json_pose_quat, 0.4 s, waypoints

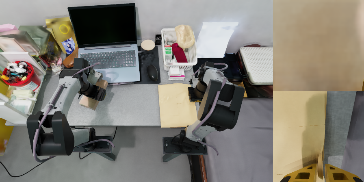R 234 -304 34, -4 -1 -100, 3 -100 1, 8. L 236 226 100, 21 -7 -98, -33 -95 0, 80. Camera -139 -17 857, 46 3 -89, 2 -100 -2
{"right": {"position": [0.234, -0.304, 0.034], "rotation": [0.003, 1.000, 0.014, -0.018], "gripper": 0.008}, "left": {"position": [0.236, 0.226, 0.100], "rotation": [0.018, 0.980, -0.165, 0.108], "gripper": 0.080}}

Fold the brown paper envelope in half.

{"right": {"position": [0.234, -0.305, 0.026], "rotation": [-0.004, 1.000, 0.019, -0.007], "gripper": 0.000}, "left": {"position": [0.228, 0.168, 0.093], "rotation": [0.026, 0.967, -0.237, 0.094], "gripper": 0.070}}
